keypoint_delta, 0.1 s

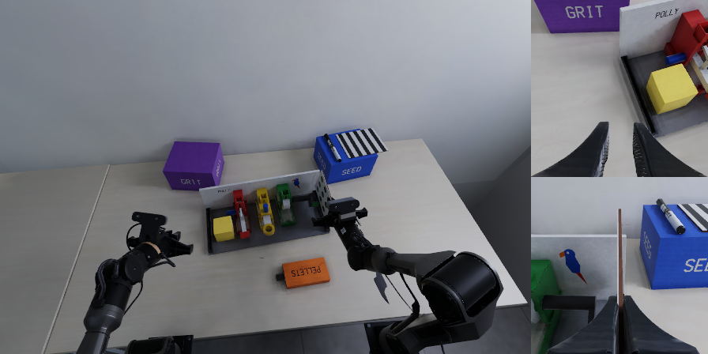R 183 721 459, -17 31 93, 98 0 18, 4. L -275 672 328, 10 71 70, 99 0 -15, 19. Camera 874, -2 79 62, 100 3 0

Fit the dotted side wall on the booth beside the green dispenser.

R501501500506498502497498500 L500497500507500499499500501
